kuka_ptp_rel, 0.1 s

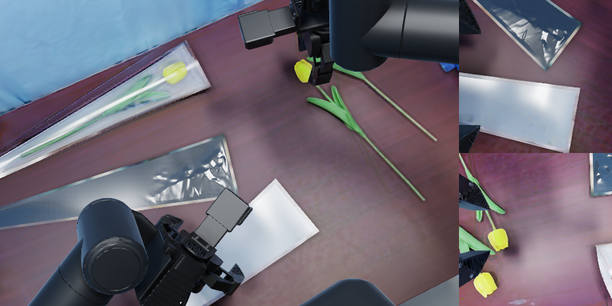R joints -78 -51 94 -99 -14 59 62, 474 -273 92, -3 0 -100, 98 -20 -3, 56. L joints -35 29 -59 -118 99 89 60, 268 17 53, 17 -25 -95, -90 -43 -4, 108. Camera 162 28 1090, 22 -10 -97, -43 -90 0

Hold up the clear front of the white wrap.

R: PTP_REL {A1 -0.52, A2 -0.48, A3 0.86, A4 0.30, A5 0.48, A6 -2.51, A7 0.11}
R: GRIP(55.1)
L: PTP_REL {A1 -1.44, A2 -0.77, A3 -1.76, A4 1.12, A5 0.43, A6 -0.39, A7 -0.27}
